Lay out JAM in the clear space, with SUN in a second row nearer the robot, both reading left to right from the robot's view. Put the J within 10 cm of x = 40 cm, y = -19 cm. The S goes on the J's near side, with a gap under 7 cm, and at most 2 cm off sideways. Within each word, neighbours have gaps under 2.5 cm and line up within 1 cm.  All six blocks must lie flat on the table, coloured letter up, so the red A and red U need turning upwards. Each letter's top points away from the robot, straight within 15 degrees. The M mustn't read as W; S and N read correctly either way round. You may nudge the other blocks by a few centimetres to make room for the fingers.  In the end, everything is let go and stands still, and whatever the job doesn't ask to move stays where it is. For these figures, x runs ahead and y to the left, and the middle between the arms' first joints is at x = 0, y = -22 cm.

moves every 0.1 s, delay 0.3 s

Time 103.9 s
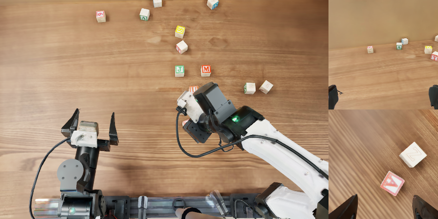C572 R520702307465590524565505576055 L453679309508508599599507491094

R500496511497526493500
R500497510497525493500
R498494510500519495500
R498494510502515496500
R498495509502513497500
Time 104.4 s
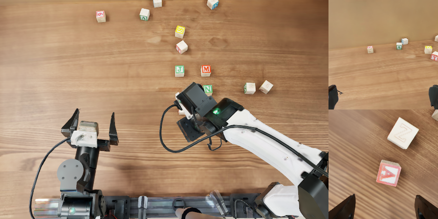C572 R521706307485597519585503552059 L453679309508508599599507491094

R498497508501513497500
R498498507500513496500
R498495508502509497500
R497492509504505498500
R497490508506503499500
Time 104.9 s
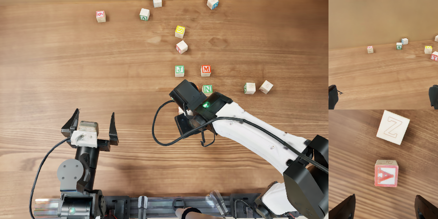C572 R521709307492599514593503535059 L453679309508508599599507491094

R498490508506501499500
R499490507505501498500
R499490507505500498500
R498490508506500498500
R498490508506500498500
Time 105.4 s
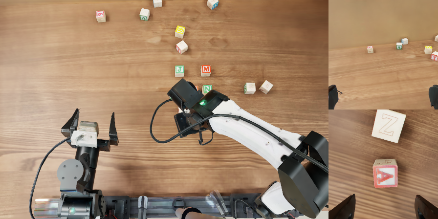C572 R521710307494599512595502530059 L453679309508508599599507491094

R498490508505500498500
R499490508505500498500
R498490508506500498500
R498491508506500498500
R499491508506500498500
R499491507505500498500
R499491507505500498500
R499491507505500498500
R499491507505500498500
R499491507505500498500
R499491507505500498500
R499492507505500498500
R499494505504501499500
R500496503
R500497502
R500497501
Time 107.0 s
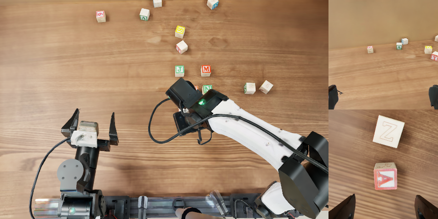C572 R520708309495599515595501530059 L453679309508508599599507491094

R500497501
R501504500
R502511499501499500500
R503520499501498499500
R506527496499497498500
R507526495498497497500
R507523496498497497500
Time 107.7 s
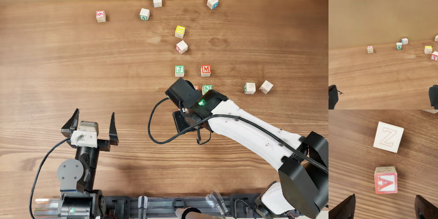C572 R519709310494598517596501529059 L453679309508508599599507491094

R505520498499497498500
R505519498499497498500
R506518497498497498500
R507514496498498498500
R506514496498498498500
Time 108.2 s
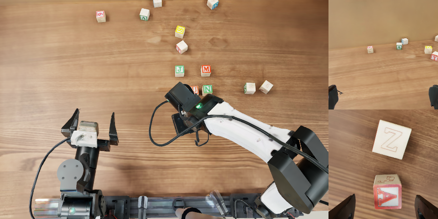C572 R519715310494598518595501530059 L453679309508508599599507491094

R505514497
R505516498499498498500
R505515497499498498500
R506512496498498498500
R507510496498498498500
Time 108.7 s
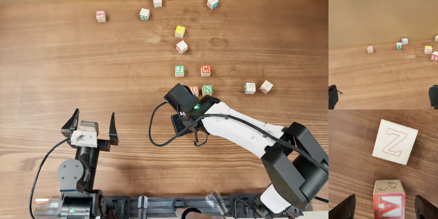C572 R518718311494598518595500531059 L453679309508508599599507491094

R506508496
R506507496
R506507496
R506507496
R506507496
R506507496
R505506497
R504504499
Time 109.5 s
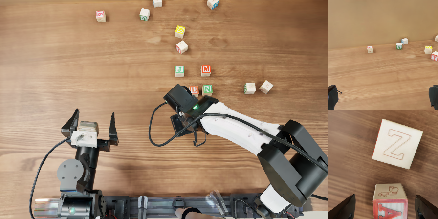C572 R518720311494598517595500532059 L453679309508508599599507491094

R502503500
hold
hold
hold
hold
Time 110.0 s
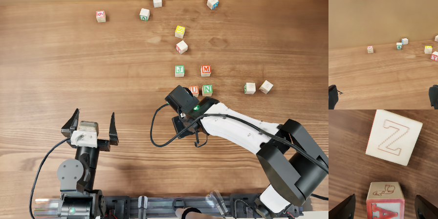C572 R520722310495599516594499533059 L453679309508508599599507491094

R501500499500501500462
R500500499500500500462
R500500500500500500481
R500499500500501500492
R500499500500501500492
R500499500500500500492
